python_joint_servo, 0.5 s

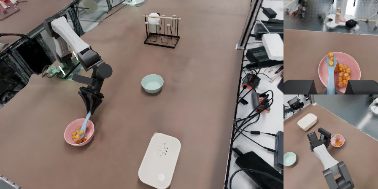R joints -21 122 91 -21 56 44, 416 -297 106, 2 -90 -44, -100 -4 4, 14. Camera 878 -592 733, -35 56 -76, 91 41 -11
arm.servo_j([-0.375, 2.123, 1.594, -0.370, 0.980, 0.760])
arm.gripper.move(0.014)

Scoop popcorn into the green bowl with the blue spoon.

arm.servo_j([-0.372, 2.076, 1.566, -0.323, 0.997, 0.723])
arm.gripper.move(0.000)
